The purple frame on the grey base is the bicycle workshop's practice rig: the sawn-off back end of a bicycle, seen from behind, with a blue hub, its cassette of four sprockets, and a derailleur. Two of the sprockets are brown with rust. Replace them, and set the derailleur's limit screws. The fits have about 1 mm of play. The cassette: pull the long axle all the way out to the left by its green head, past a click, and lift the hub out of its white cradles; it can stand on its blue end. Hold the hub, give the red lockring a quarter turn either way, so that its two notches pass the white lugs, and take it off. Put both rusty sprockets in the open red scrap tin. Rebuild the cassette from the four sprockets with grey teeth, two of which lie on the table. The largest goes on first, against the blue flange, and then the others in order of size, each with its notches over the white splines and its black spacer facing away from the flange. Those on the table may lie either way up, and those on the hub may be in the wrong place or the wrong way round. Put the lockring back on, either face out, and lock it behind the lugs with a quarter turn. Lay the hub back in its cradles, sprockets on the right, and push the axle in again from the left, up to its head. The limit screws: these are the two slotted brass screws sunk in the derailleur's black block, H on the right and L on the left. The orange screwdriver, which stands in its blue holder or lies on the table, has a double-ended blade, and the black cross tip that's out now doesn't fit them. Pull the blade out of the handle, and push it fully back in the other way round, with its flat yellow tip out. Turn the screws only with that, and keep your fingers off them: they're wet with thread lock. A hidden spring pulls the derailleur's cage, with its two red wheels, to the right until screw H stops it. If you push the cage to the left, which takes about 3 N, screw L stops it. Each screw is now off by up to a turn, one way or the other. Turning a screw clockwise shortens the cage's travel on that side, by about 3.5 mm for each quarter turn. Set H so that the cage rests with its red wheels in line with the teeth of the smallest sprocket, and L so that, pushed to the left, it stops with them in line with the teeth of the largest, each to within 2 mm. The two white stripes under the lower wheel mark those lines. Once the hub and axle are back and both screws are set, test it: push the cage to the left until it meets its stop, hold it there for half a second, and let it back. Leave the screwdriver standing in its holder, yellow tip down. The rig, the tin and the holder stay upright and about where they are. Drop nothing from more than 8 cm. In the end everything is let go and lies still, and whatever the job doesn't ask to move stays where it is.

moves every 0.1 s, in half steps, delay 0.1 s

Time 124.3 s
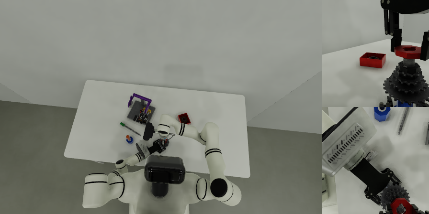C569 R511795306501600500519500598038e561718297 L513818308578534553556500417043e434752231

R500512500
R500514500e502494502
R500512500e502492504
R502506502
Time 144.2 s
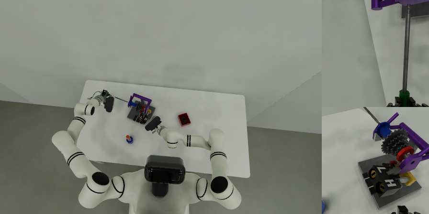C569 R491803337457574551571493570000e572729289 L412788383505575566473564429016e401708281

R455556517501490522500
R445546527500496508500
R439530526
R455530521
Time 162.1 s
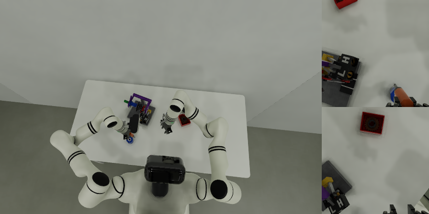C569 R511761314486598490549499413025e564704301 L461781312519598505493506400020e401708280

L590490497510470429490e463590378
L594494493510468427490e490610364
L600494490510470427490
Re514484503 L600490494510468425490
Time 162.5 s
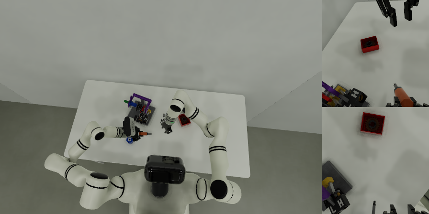C569 R511761314486598491549499413025e565703301 L482778312565572523520514403020e398726253

Re516482503 L600486498510468423490
L594488499506468428490
L588486501504470430490
L566484502503478448490
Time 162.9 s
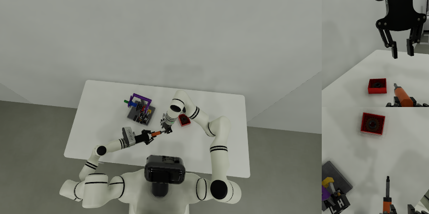C569 R511761314486599491549499413025e566701302 L501776312585531542542508410020e412743230

L546486503500484462490
L522490505501492482490
L508494504498496492490
L500494502
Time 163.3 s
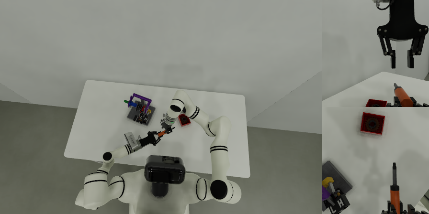C569 R511761314486599491549499413025e566701302 L507775312586518548549500413020e425748223

hold
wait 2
R506508506 L500498500510502505490
R513518509 L500498500521504511490
R527538516500500502500 L500498500541508524490
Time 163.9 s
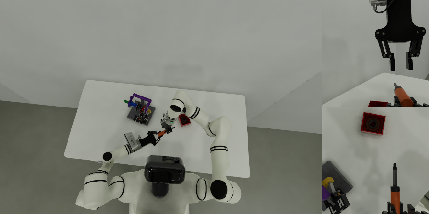C569 R512763315485599491550499413025e568702301 L507775312586517549548509413020e425748223

R537552520 L500500502558512533490
R535556518 L500500502562514534490e490498507
R527554512 L500500502562514534490e486496507
R512544505 L500500500546510527490
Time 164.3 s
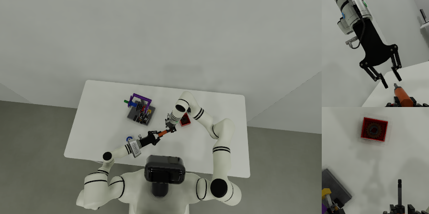C569 R518773319484598491550500414025e572707300 L507774312586517548531558425019e426748223

R502538498 L500500500527506516490
R496524496 L500500502512502507490
R498518496
R498510498 Le484496505
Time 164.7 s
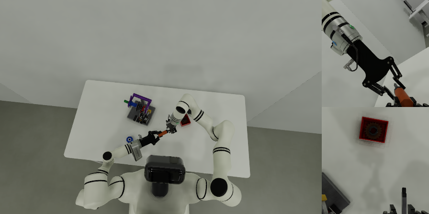C569 R518778319484598491550500413025e573710299 L507774313586517548525569432019e425748223

R500506498 Le482494505
R500502498500500500474
R500502498500500500474
R500502500500500500486
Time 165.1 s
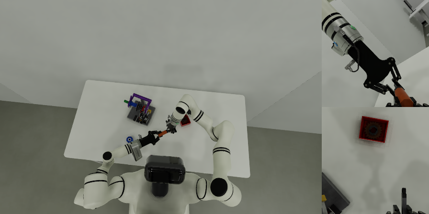C569 R518778318485598491550500413007e573711299 L506774313586517549525569432019e423748224

R500500500500500500494
R498500500500500500494
R498500500500500500494
hold
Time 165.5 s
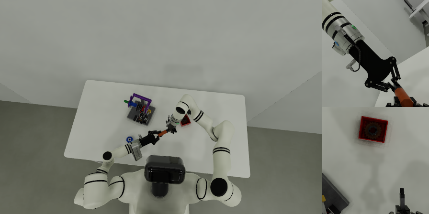C569 R518779318485598491550500413007e573711299 L506775313586518549525569432019e423748224

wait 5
R502500502
R506502504
R517504509
R527504516
R537506524500500500494
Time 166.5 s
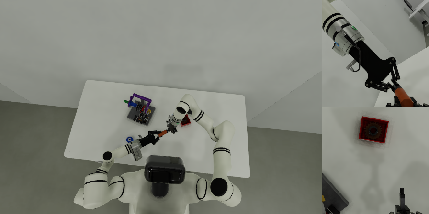C569 R520779320485598491551500414007e575711298 L507775313586518549525569432020e423747224

R542508526502498502494
R535506522504478502494
R527504516508456504494
R516504505510430505494 L494500504
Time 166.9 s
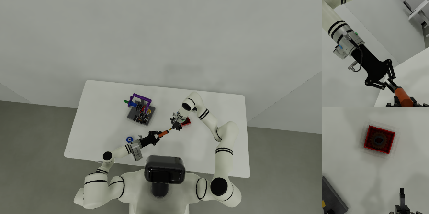C569 R526780324484598491566504425007e578710298 L507774312586517548524569431020e423747224

R512504499512412507494 L496500504
R506500498514406507494 L496502502
R506500500516404507494
R504500500516402507494
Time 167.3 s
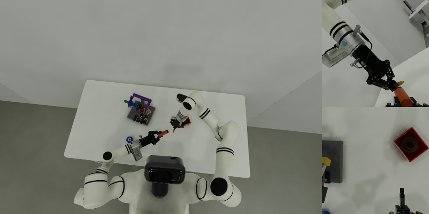C569 R527781324484598491598515487007e579709298 L507774313586517548525569432020e423747224

R506500500514402507494
R504500498514402507494
R506500500514402507494
R506500498514402507494
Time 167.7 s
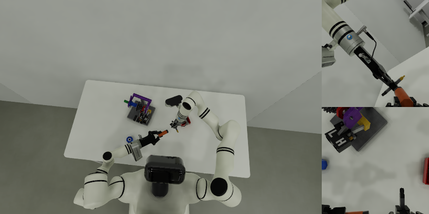C569 R527781324484598491578518560007e579708299 L507774313586517548525569432020e423747224

R506500500514404507494e502504498
R506500498515402509494e502504498
R504502496515402509494
R504502498514404507494
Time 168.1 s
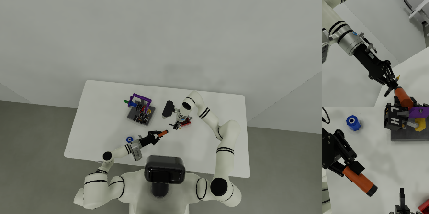C569 R527780325484598491514511598007e579707299 L506775313586517548525569432020e423747224

R504502498514406507494
R502500496512424505494
R500498494510440503494
R498498494504466502494
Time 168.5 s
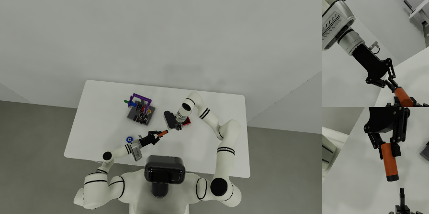C569 R526781324485598492455501589007e580707299 L506775313586517548525569432020e423747224

R498498494500488500494
R502500496
R502502496
R504502496
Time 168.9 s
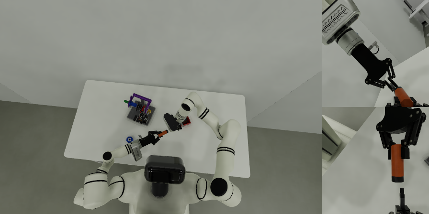C569 R526780324484598491451500587007e579706299 L506775313586517548525569432020e423747224

R504502496
R504502496
R504502496
R504502496
R502502498
hold
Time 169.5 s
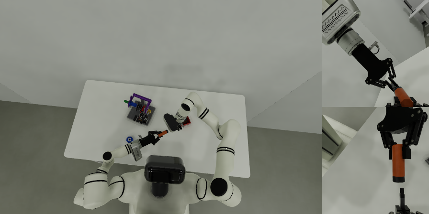C569 R526780324485598491451500587007e579706299 L506775313586517548525569432020e423747224

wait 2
R502500496502498496494
R502500494504496494494
R494498494504498496494
R488498495
R490498497
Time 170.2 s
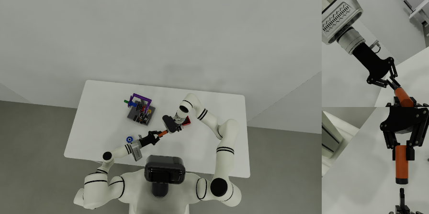C569 R525780322488599492450501587007e578706299 L507774313586517548525569432020e423747224

R490498497
R490496495
R490498495
R490498495
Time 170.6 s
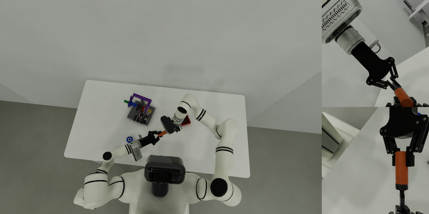C569 R523780321488599492450501587007e577706299 L506774313586517548525569432020e423747224

R488498495
R490498497
R490498497
R488496495
